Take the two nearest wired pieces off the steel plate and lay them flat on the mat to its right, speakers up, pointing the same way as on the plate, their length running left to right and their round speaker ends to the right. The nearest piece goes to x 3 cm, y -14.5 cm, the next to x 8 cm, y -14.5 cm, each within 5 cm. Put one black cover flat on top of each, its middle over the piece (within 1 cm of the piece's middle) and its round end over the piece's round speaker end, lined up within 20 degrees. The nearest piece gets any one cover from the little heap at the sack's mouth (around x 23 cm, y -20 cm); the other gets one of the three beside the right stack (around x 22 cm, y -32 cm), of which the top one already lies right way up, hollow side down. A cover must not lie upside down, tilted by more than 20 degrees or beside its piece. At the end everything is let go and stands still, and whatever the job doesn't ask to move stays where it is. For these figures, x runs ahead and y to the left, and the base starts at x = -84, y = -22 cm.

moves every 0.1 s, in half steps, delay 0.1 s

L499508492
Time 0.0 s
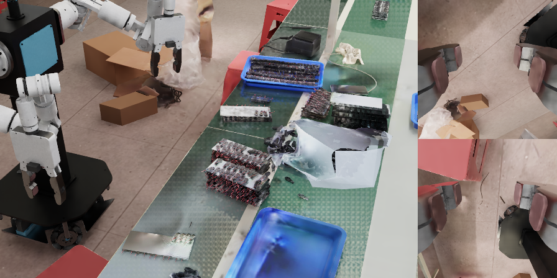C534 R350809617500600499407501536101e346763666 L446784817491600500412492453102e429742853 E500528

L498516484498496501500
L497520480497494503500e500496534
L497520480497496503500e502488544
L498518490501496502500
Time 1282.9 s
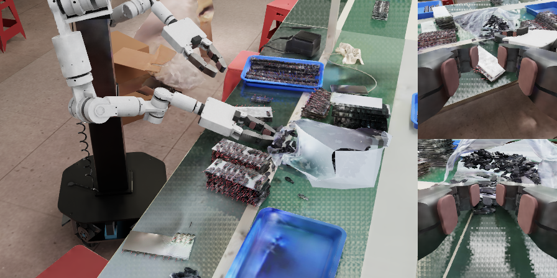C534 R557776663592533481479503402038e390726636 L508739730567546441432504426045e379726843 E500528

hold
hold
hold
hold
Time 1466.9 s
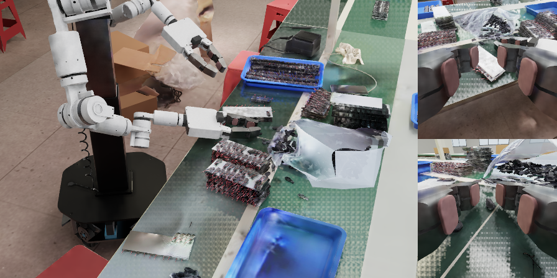C534 R544775679597520511510504401039e389718611 L508739730566546441432504426045e379726843 E500528

hold
hold
hold
hold
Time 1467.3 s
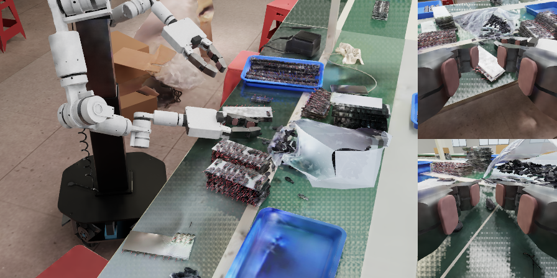C534 R544775679597520511510504401039e389718611 L508739730566546441432504426045e379726843 E500528

hold
hold
hold
hold
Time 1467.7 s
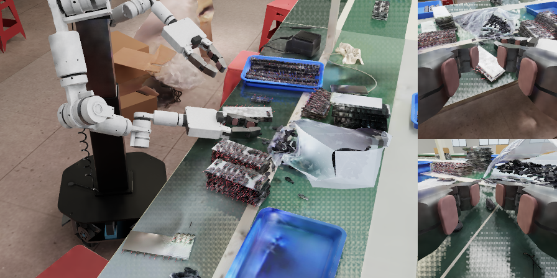C534 R544775679597520511510504401039e389718611 L508739730566546441432504426046e379726843 E500528

hold
hold
hold
hold
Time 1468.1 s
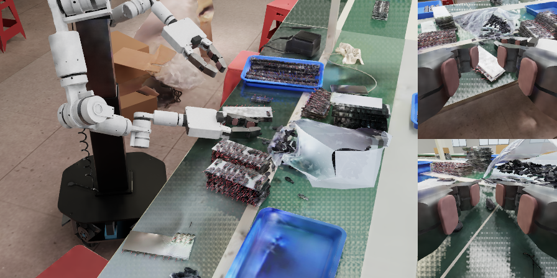C534 R544775679597520511510504401039e389718611 L508739730566546441432504426046e379726843 E500528

hold
hold
hold
hold
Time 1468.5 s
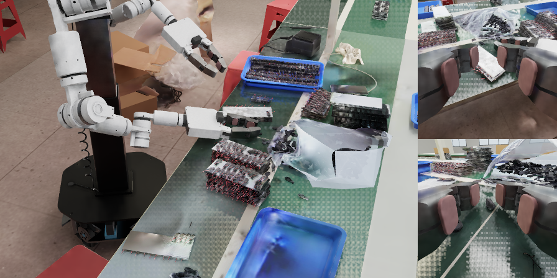C534 R544775679597520511510504401039e389718611 L508739730566546441432504426046e379726843 E500528

hold
hold
hold
hold
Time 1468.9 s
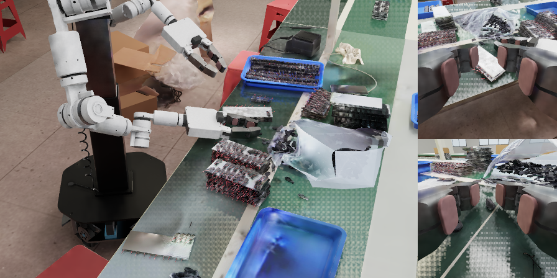C534 R544775679597520511510504401039e389718611 L508739730566546441432504426045e379726843 E500528

hold
hold
hold
hold
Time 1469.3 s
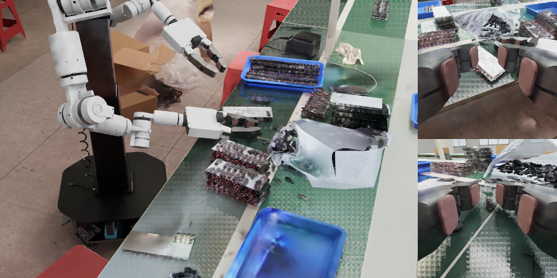C534 R544775679597520511510504401039e389718611 L508739730566546441432504426047e379726843 E500528

hold
hold
hold
hold
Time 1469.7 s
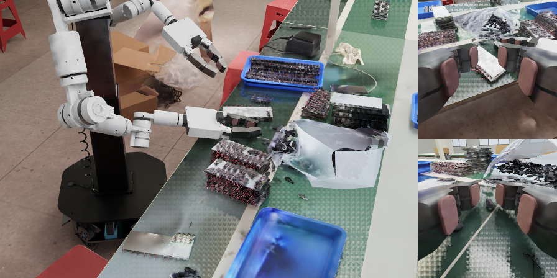C534 R544775679597520511510504401039e389718611 L508739730566546441432504426047e379726843 E500528

hold
hold
hold
hold
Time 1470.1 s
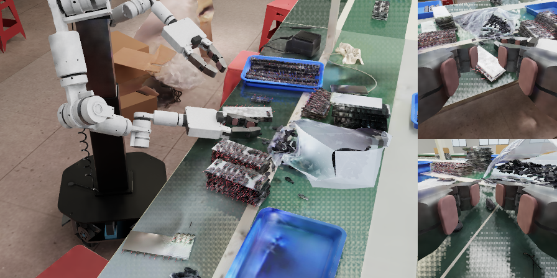C534 R544775679597520511510504401039e389718611 L508739730566546441432504426047e379726843 E500528

hold
hold
hold
hold
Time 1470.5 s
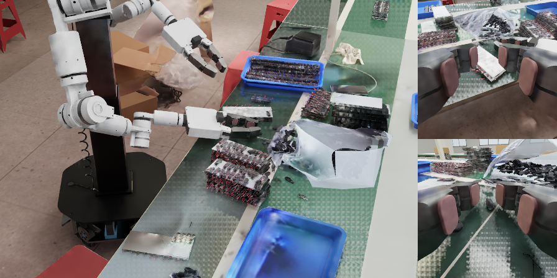C534 R544775679597520511510504401039e389718611 L508739730566546441432504426048e379726843 E500528

hold
hold
hold
hold
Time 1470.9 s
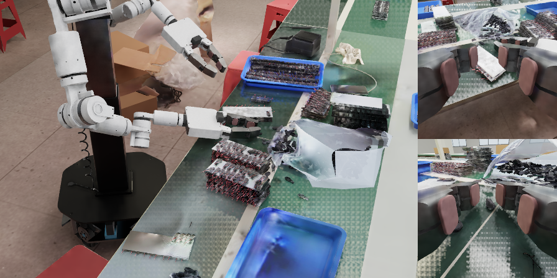C534 R544775679597520511510504401039e389718611 L508739730566546441432504426048e379726843 E500528

hold
hold
hold
hold
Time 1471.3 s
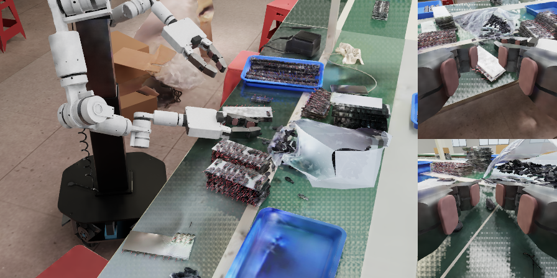C534 R544775679597520511510504401039e389718611 L508739730566546441432504426048e379726843 E500528

hold
hold
hold
hold
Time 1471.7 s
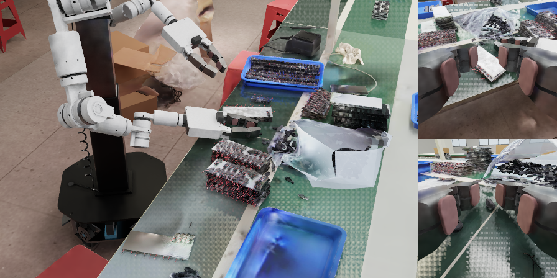C534 R544775679597520511510504401039e389718611 L508739730566546441432504426047e379726843 E500528

hold
hold
hold
hold
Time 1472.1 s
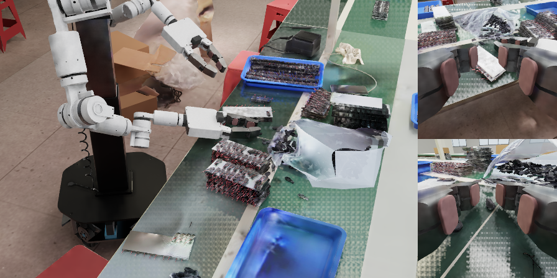C534 R544775679597520511510504401039e389718611 L508739730566546441432504426048e379726843 E500528

hold
hold
hold
hold
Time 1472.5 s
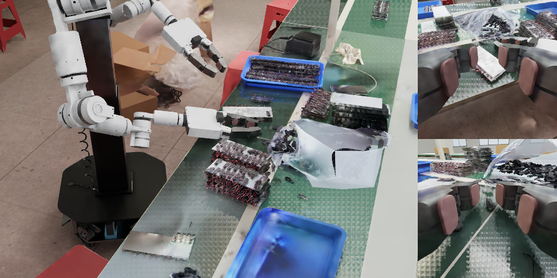C534 R544775679597520511510504401039e389718611 L508739730566546441432504426047e379726843 E500528

hold
hold
hold
hold
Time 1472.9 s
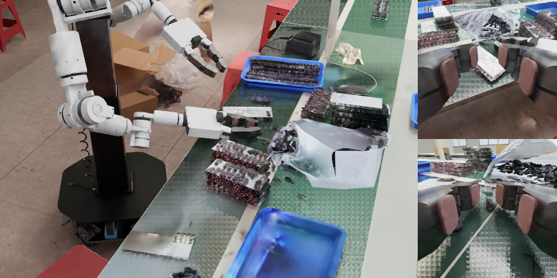C534 R544775679597520511510504401039e389718611 L508739730566546441432504426048e379726843 E500528

hold
R496500498500502502500
R495502495500506502500
R492502497500508502500
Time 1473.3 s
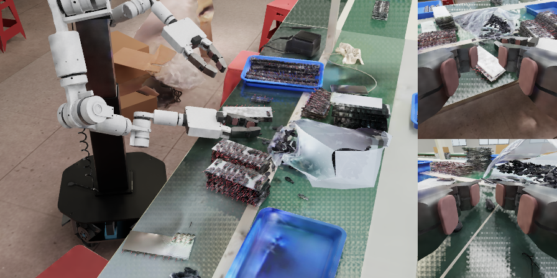C534 R544775678597520510509503400039e388718611 L508739730567546441432504426047e379726843 E500528

R494502501500506502500
R496502499
R498504500
R498504498500502502500
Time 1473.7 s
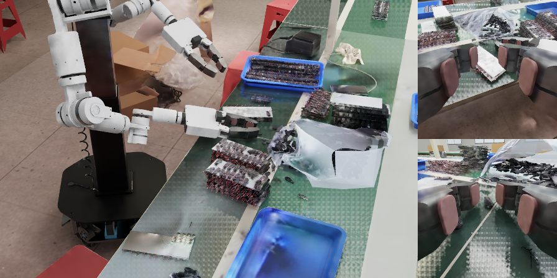C534 R543776678598521506506503400039e386719614 L508739730567546441432504426046e379726843 E500528

R498504498
R498504498
R500504498500502500500
hold
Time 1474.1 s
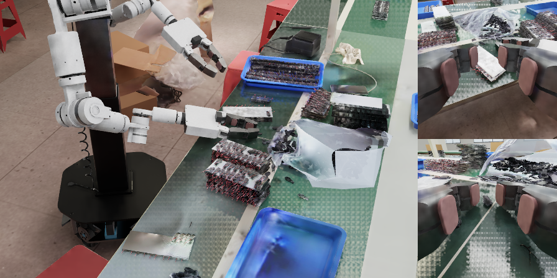C534 R543776677597522505504503400039e386719615 L508739730567546441432504426046e379726843 E500528

hold
R502500500
R504500502
hold
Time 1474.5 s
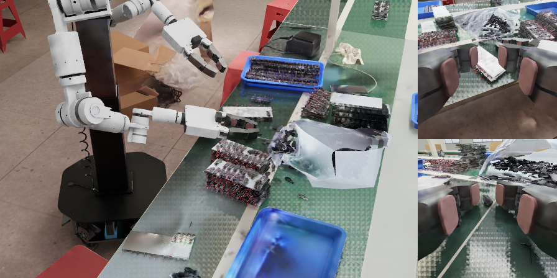C534 R543777677597522505504503400039e386720616 L508739730567546441432504426046e379726843 E500528

R502502502
R500502502
hold
hold
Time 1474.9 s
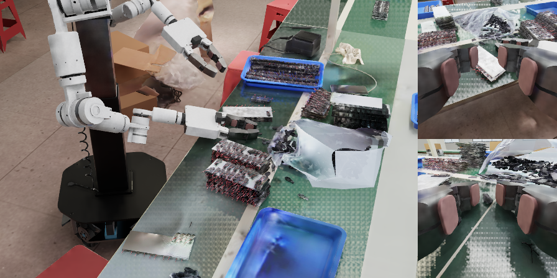C534 R543777677597522504504503400039e386720616 L508739730567546441432504426046e379726843 E500528

hold
hold
hold
hold
